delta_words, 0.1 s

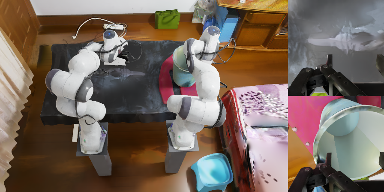R 361 1231 1092, -4 95 31, -94 -14 31, 75. L -152 1325 1121, 9 97 22, -99 7 10, 70. Camera 1599, 1 84 54, 100 -1 0

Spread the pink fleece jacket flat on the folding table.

R right 7 up 1 away 2 tipnear 2 cw 4 tipleft 2 open 1 L right 42 down 16 away 16 tipnear 2 cw 1 tipright 1 open 1
